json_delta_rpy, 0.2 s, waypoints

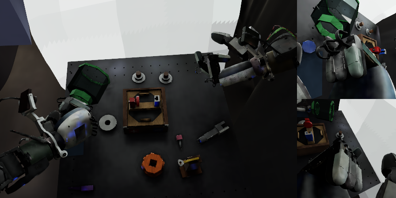R 614 -172 154, 89 22 -41, 43 -71 55, 44, tips 39 106 68, 42 36 74, 23 74 2, 36 73 -13, 47 71 -29. L 518 228 55, 62 20 -76, 32 -95 0, 41, tips 34 -105 78, 32 -37 80, 25 -73 17, 41 -70 5, 56 -67 -8. Camera 160 47 690, 50 -6 -86, -13 -99 0

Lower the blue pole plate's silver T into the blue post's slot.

{"right": {"position": {"x": -0.1, "y": -0.1, "z": -0.1}, "grip": 0.52, "thumb": {"thumb_x": 0.1, "thumb_y": -0.4, "thumb_z": -0.1}, "index": {"index_x": 0.0, "index_y": 0.7, "index_z": -0.2}}, "left": {"position": {"x": 0.8, "y": -0.4, "z": -1.9}, "rotation": {"roll": 0.1, "pitch": -0.5, "yaw": -7.1}, "grip": 0.50, "thumb": {"thumb_x": 0.0, "thumb_y": 0.1, "thumb_z": 0.0}, "index": {"index_x": 0.0, "index_y": -0.5, "index_z": -0.1}}}
